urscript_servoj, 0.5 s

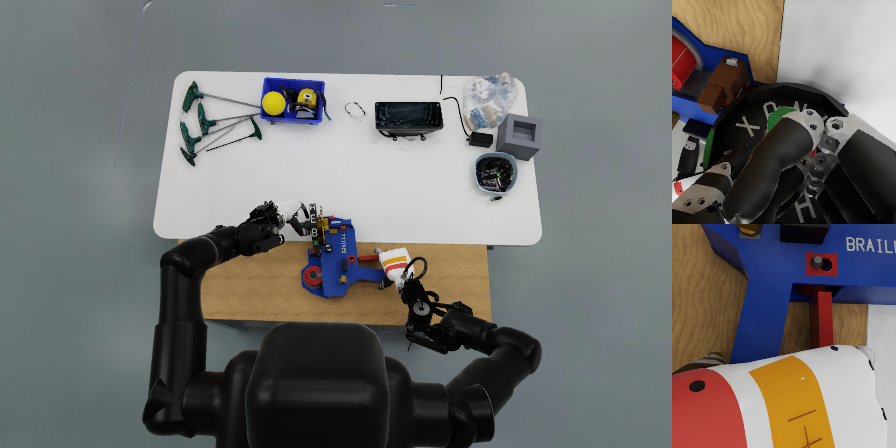R joints 29 -29 7 90 -110 -18 -37, 341 -145 26, 0 51 -86, 99 13 8, 92, tips -41 99 188, -34 205 195, -46 125 145, -65 132 133, -87 137 128. L joints -79 5 37 -57 15 8 15, 453 67 76, -15 -67 -73, 94 12 -31, 48, tips 35 97 196, 38 178 208, 41 119 149, 61 124 139, 84 127 136. Camera 79 -25 1306, 29 1 -96, 4 -100 0
servoj([0.5003, -0.5095, 0.1219, 1.5654, -1.9243, -0.3114, -0.6475]) # right
rq_move(11) # right
set_thumb([-0.041, 0.099, 0.188]) # right
set_index([-0.034, 0.205, 0.195]) # right
set_middle([-0.046, 0.125, 0.145]) # right
set_ring([-0.065, 0.132, 0.133]) # right
set_little([-0.087, 0.137, 0.128]) # right
servoj([-1.3703, 0.0800, 0.6507, -0.9982, 0.2569, 0.1441, 0.2634]) # left
rq_move(133) # left
set_thumb([0.035, 0.097, 0.196]) # left
set_index([0.038, 0.178, 0.208]) # left
set_middle([0.041, 0.119, 0.149]) # left
set_ring([0.061, 0.124, 0.139]) # left
set_little([0.084, 0.127, 0.136]) # left

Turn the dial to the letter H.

rq_move(0) # right
set_thumb([-0.041, 0.100, 0.189]) # right
servoj([-1.3366, 0.0792, 0.6103, -0.9754, 0.3039, 0.1365, 0.2773]) # left
rq_move(227) # left
set_thumb([0.036, 0.104, 0.196]) # left
set_index([0.039, 0.171, 0.208]) # left
